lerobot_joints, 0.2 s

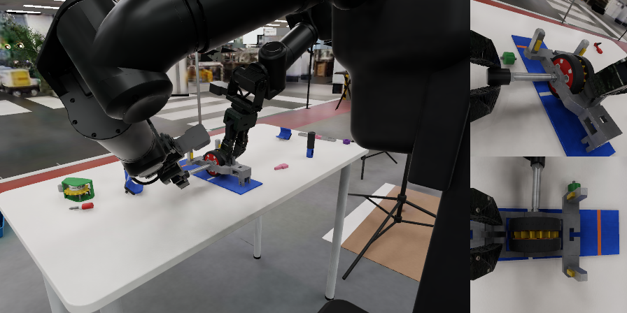R joints -91 -20 117 -109 -151 -11 -67, 399 11 74, 29 -1 -96, 0 -100 1, 24. L joints -41 64 -77 -98 -2 -8 -7, 462 151 43, 51 -66 -56, -73 1 -68, 24. Camera -232 644 403, 65 -68 -34, -72 -70 0
{"right_j1.pos": -90.8, "right_j2.pos": -19.8, "right_j3.pos": 117.0, "right_j4.pos": -108.9, "right_j5.pos": -150.6, "right_j6.pos": -10.6, "right_j7.pos": -66.6, "right_grip.pos": 26, "left_j1.pos": -41.3, "left_j2.pos": 64.0, "left_j3.pos": -77.0, "left_j4.pos": -97.6, "left_j5.pos": -2.1, "left_j6.pos": -7.8, "left_j7.pos": -7.0, "left_grip.pos": 25}

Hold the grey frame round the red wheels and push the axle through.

{"right_j1.pos": -90.8, "right_j2.pos": -19.9, "right_j3.pos": 117.1, "right_j4.pos": -109.1, "right_j5.pos": -150.7, "right_j6.pos": -10.4, "right_j7.pos": -66.4, "right_grip.pos": 0, "left_j1.pos": -43.3, "left_j2.pos": 64.0, "left_j3.pos": -75.8, "left_j4.pos": -99.4, "left_j5.pos": 4.3, "left_j6.pos": -3.8, "left_j7.pos": -15.2, "left_grip.pos": 0}
